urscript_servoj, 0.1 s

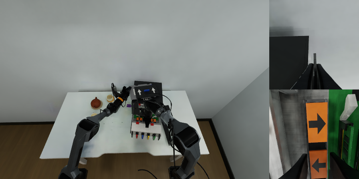R joints 37 104 -82 -2 68 -58, 329 -136 140, 3 1 -100, 99 -13 3, 29. L joints -17 136 -97 10 -37 -101, 587 -19 195, 84 -54 0, 0 0 100, 3. Camera -51 -34 945, 64 -2 -77, -3 -100 1
servoj([0.6486, 1.8104, -1.4238, -0.0383, 1.1832, -1.0067]) # right
rq_move(181) # right
servoj([-0.2886, 2.3737, -1.6853, 0.1706, -0.6491, -1.7616]) # left
rq_move(248) # left

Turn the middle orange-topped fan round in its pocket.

servoj([0.6499, 1.8001, -1.4331, -0.0362, 1.2022, -1.0054]) # right
rq_move(166) # right
rq_move(255) # left
